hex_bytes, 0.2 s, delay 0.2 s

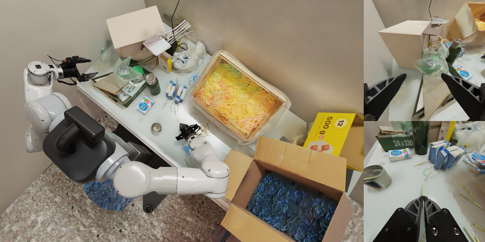R -8 1199 213, -41 67 62, 84 0 55, 3. L -499 999 502, 70 58 41, 51 0 -86, 82. Camera 1231, 0 98 20, 100 0 0

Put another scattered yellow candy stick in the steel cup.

94D65D7B77F75127E4FC3800800800800800800000
